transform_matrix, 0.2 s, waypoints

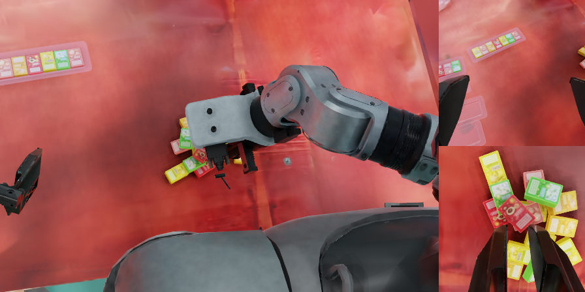R 198 42 24, -8 35 -93, 98 18 -2, 15. L 149 285 169, 75 -29 -59, -31 -95 7, 82. Camera -7 195 696, 29 -22 -93, -2 -98 22
right matrix: -0.161 0.984 -0.080 0.198 0.920 0.179 0.348 0.042 0.356 -0.017 -0.934 0.024; gripper: 0.015
left matrix: 0.581 -0.306 0.754 0.149 -0.128 -0.949 -0.287 0.285 0.804 0.070 -0.591 0.169; gripper: 0.082

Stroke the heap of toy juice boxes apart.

right matrix: -0.164 0.984 -0.068 0.199 0.925 0.178 0.335 0.073 0.342 -0.008 -0.940 0.021; gripper: 0.014
